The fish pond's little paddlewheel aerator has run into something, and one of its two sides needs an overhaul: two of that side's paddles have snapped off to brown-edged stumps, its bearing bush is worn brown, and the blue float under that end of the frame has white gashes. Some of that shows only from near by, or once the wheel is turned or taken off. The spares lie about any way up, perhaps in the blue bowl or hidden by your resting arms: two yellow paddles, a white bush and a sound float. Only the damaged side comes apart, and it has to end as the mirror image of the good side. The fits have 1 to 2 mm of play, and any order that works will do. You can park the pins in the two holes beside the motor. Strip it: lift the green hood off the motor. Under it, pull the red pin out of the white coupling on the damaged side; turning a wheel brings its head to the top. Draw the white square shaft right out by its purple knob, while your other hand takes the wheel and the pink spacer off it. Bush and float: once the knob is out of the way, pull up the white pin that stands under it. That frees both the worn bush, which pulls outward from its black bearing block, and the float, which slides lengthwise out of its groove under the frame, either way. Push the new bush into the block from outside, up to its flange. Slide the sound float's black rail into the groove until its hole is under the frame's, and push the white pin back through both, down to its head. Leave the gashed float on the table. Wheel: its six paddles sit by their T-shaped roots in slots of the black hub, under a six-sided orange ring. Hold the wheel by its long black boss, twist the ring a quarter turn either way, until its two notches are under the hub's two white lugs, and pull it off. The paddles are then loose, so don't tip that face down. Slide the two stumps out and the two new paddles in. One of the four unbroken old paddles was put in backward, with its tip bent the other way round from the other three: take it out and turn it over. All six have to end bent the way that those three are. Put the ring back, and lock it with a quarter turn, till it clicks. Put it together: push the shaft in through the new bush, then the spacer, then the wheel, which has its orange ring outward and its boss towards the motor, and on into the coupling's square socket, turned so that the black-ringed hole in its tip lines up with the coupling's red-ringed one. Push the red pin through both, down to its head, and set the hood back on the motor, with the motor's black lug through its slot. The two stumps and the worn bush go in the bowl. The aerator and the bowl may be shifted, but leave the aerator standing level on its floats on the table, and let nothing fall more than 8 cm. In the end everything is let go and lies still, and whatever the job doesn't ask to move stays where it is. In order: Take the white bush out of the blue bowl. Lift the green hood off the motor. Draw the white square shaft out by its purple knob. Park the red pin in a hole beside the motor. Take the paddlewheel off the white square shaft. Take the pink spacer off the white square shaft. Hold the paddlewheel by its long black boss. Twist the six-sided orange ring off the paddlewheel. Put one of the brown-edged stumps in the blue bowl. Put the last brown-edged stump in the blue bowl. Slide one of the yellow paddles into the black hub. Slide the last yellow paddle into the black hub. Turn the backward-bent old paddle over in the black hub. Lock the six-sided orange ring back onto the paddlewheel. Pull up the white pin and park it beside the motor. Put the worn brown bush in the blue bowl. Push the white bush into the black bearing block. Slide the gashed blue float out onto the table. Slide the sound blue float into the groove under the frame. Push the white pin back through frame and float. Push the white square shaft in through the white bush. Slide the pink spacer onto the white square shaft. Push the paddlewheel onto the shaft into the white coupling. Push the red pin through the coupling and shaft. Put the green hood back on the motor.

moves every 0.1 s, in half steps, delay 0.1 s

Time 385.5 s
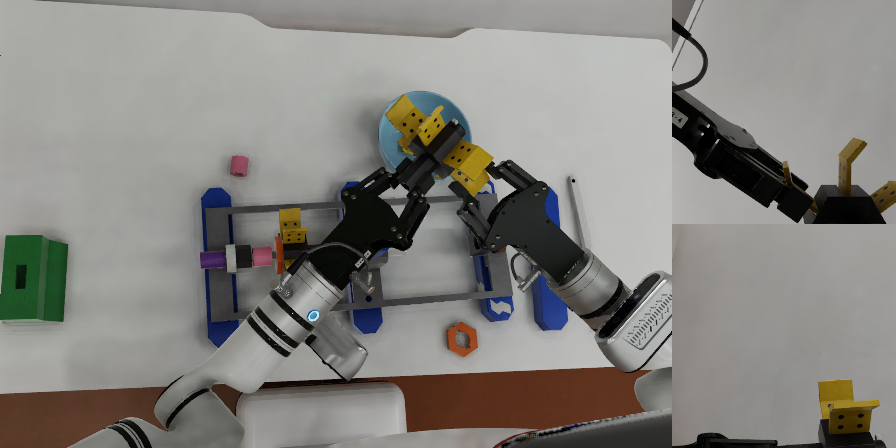C574 R560636295424489565565477572036e639627195 L548639296566478572443548567022e456623217

hold
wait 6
R522502480
R546506462
R548510463
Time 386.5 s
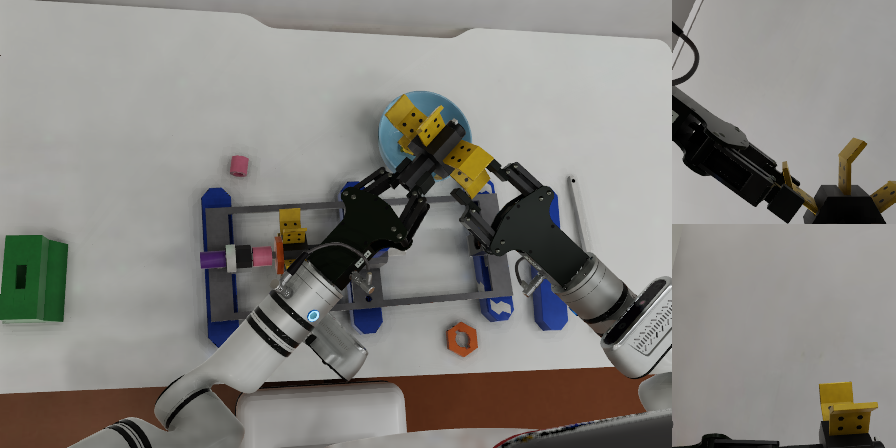C574 R562635293424488564565476572039e640626193 L548639296566478572443549567022e456623217

R546524464488502497500
R550534463479502494500
R539528472483502492500
R530536481477504490500
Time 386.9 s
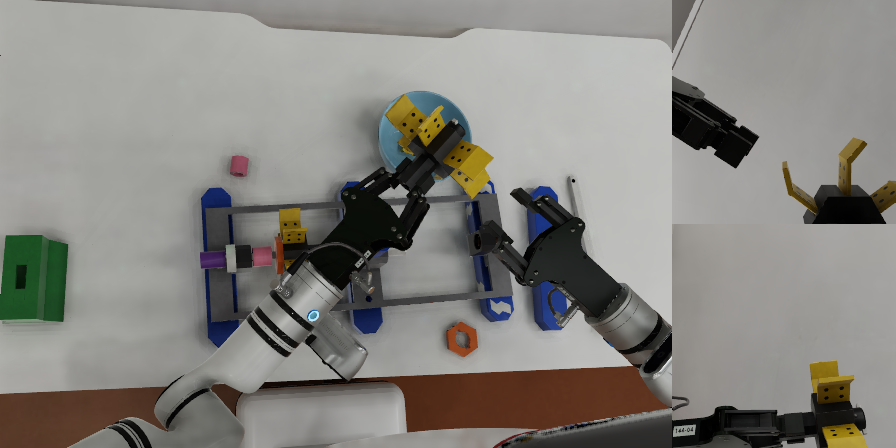C574 R571640286425495566565481573039e645619186 L548639296566478572443549567022e456623217

R530546483467504489500
R536554480461504484517
R536554478461504484517
R536554478463504484511
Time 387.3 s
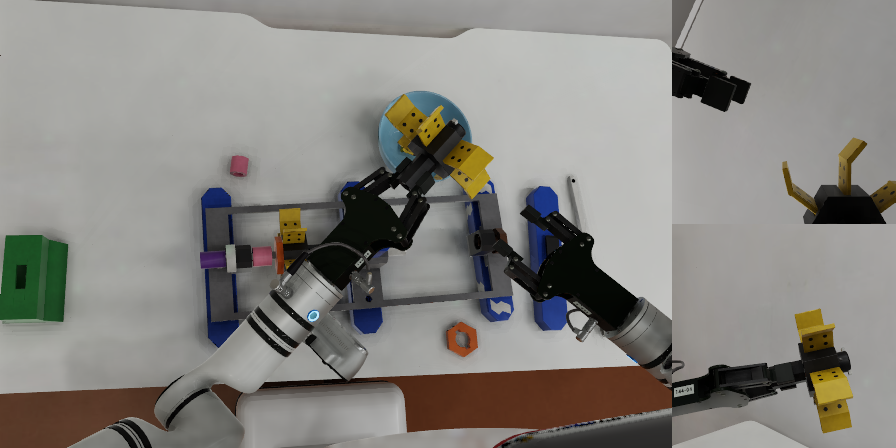C574 R577648283427516567567494574049e653610184 L548639296566478572443549567022e456623217

R536556478463504484500
R532552477463504484500
R532550477463506484500
R530552477463506484500
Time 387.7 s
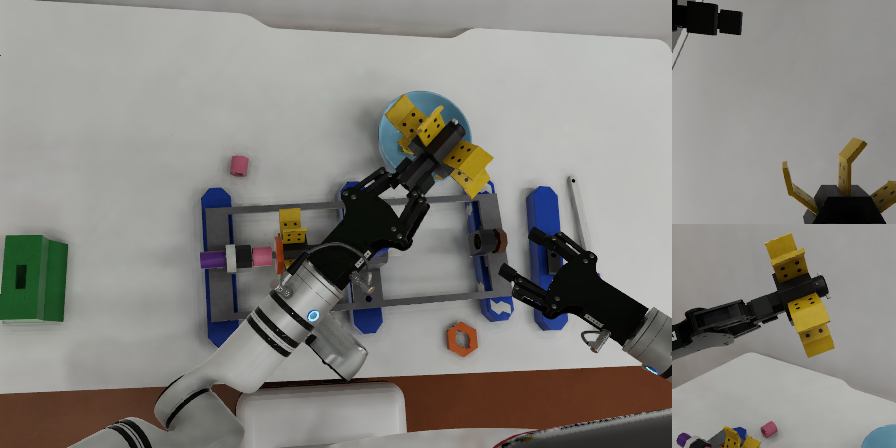C574 R584659279432540562570508571056e663598188 L548639296566478572443549567022e456623217

R529554475463506486500
R525554472463506488500
R521554470463504492500
R515550471465504492500
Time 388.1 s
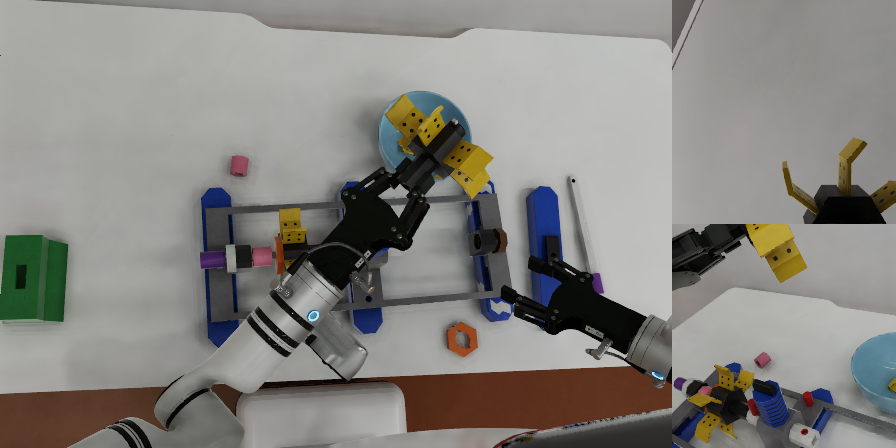C574 R589670272439561550574522563056e671587202 L548639296566478572443549567022e456623217

R513550473465506492500
R506542477465506492500
R504538478465504490500
R500532482465504488500
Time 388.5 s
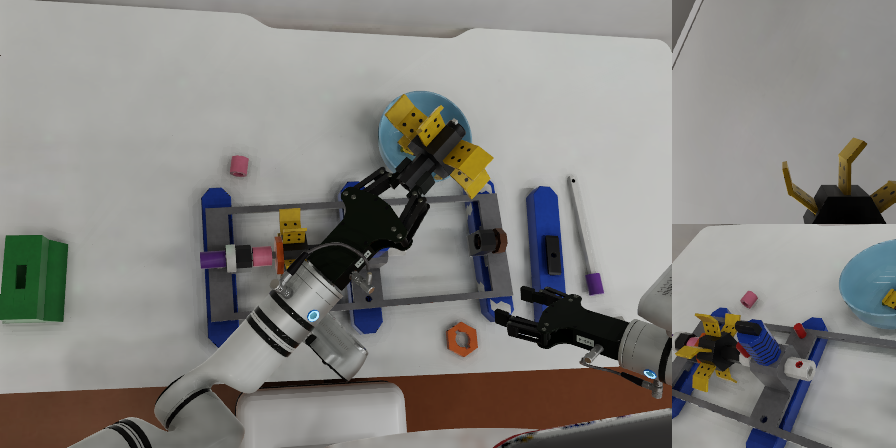C574 R591682264445578531579536549056e672581224 L548639296566478572443549567022e456623217

R497528486465504486500
R495524487468504483500
R493522489470506481500
R489518489474506477500
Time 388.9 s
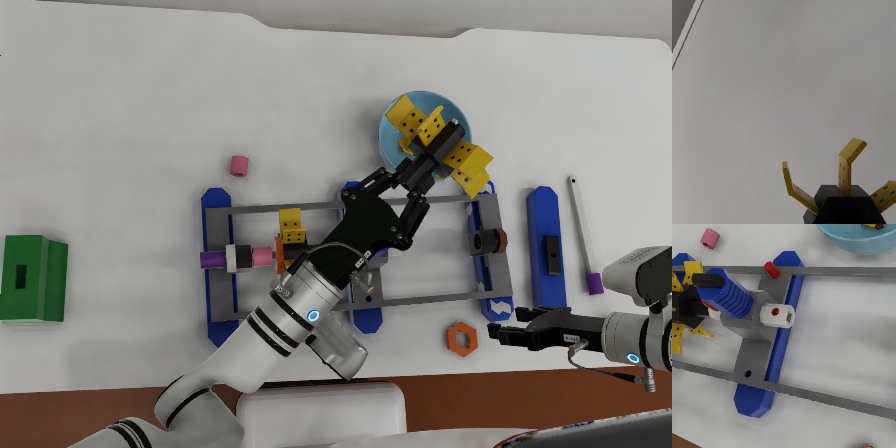C574 R592688260455588514585538536056e665575245 L548639296566478572443549567022e456623217

R491518487477506473500e400474612
R490520483481508470500e393490600
R487520487487508467500
R489528473491516469500
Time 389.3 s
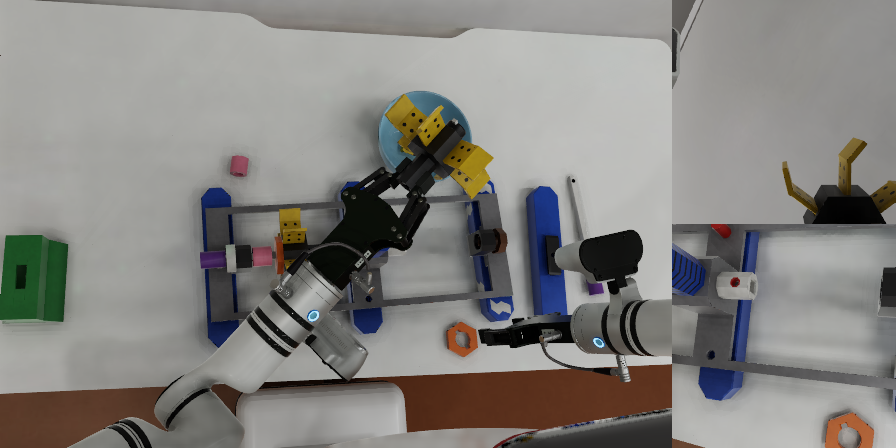C574 R591692258474597503594524523056e647573264 L548639296566478572443549567022e456623217

R491530471499516474500
R493526471500510482500
R493520473497506490500
R496518481495508493500
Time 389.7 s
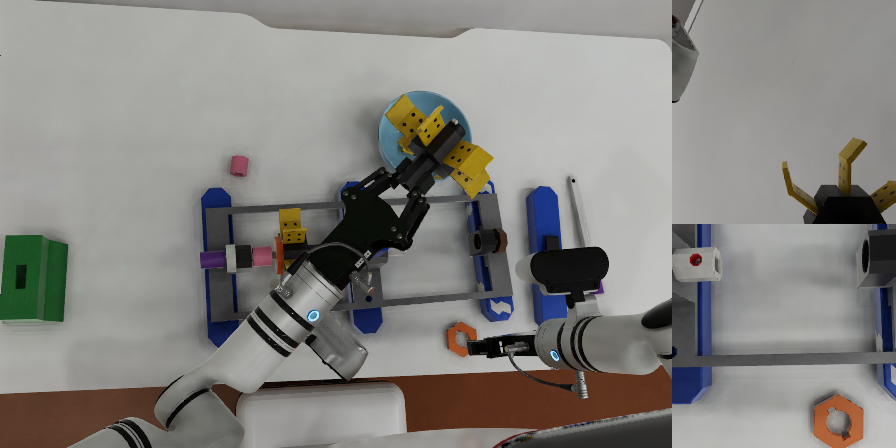C574 R590698253491600503599509512056e634582271 L548639296566478572443549567022e456623217

R498516484495508493500
R497514488497506494500
R497512486496504496500
R497512488496506496500
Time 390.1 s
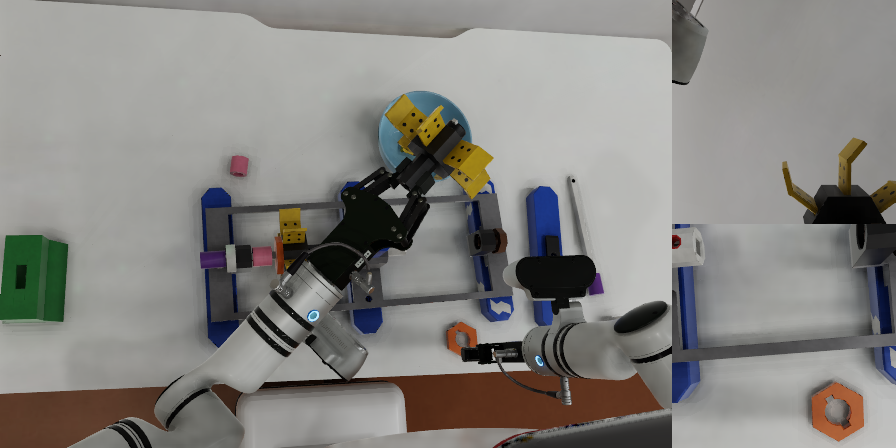C574 R589701251495600500600505507056e630586272 L548639296566478572443549567022e456623217

R499512488496506496500
R497510490496504498500
R499506494
R498502496
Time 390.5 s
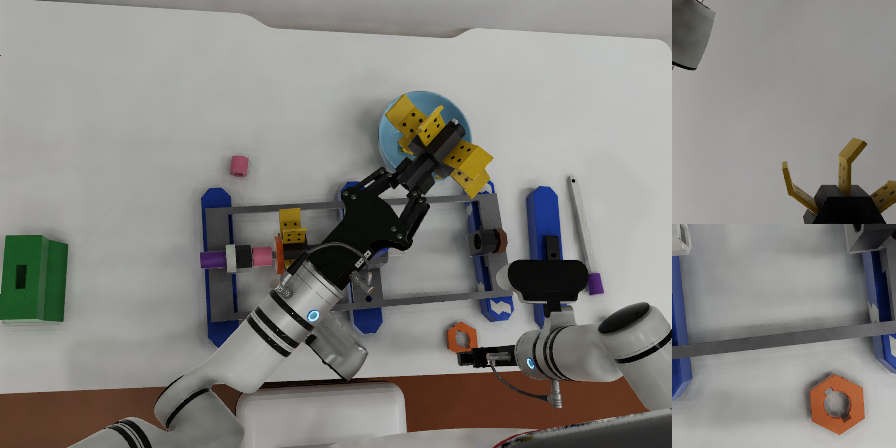C574 R589703249497600499600503503056e627588272 L548639296566478572443549567022e456623217

hold
hold
R500524516502500498500
R499546530
R499548528502500496500
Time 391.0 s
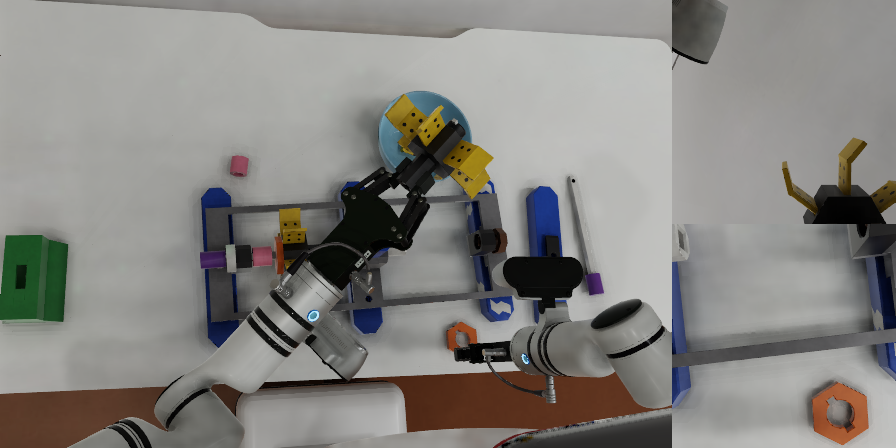C574 R589707253498600500600502504056e626590272 L548639296566478572443549567022e456623217

R499530512
R498528504
R502530502
R500528500
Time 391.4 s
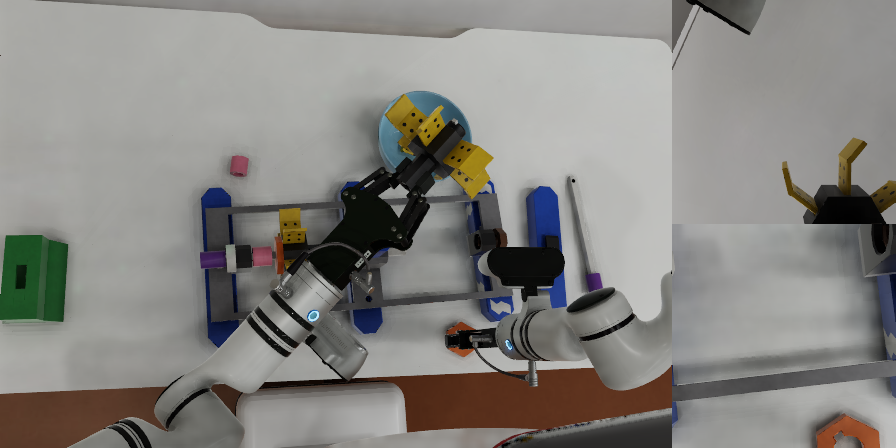C574 R589713256499600501600501504056e624593272 L548639296566478572443549567022e456623217

R500524498
R500520498
R500516496
R500514496
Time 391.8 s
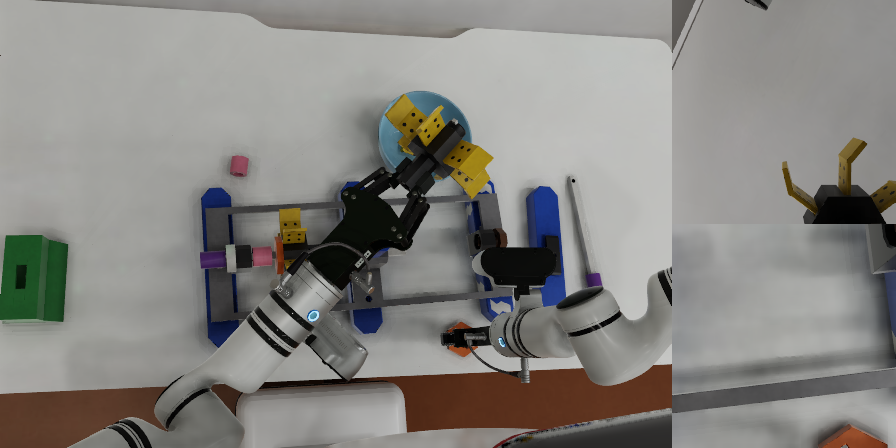C574 R589717256499600501600501503056e623596271 L548639296566478572443549567022e456623217

R500514496
R500516498
R500512496
R500506496
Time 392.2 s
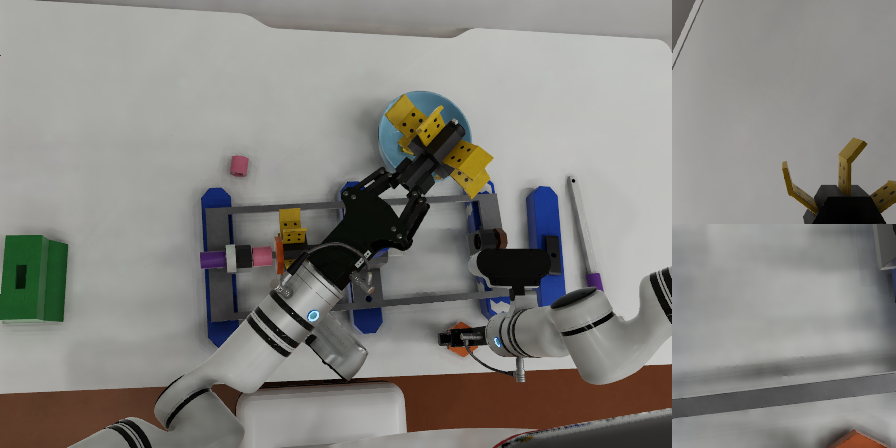C574 R589720256499600501600501503056e623598270 L548639296566478572443549567022e456623217

R500502496
R502502496500500500460
R502502496500500500460
R502502496500500500460
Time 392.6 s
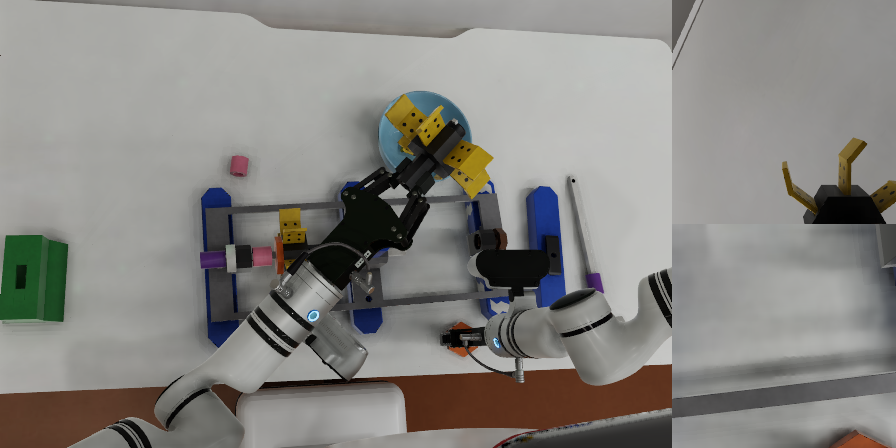C574 R589720256499600501600501504047e623599270 L548639296566478572443549567022e456623217

R502500496500500498460
R502500496498500498460
hold
hold
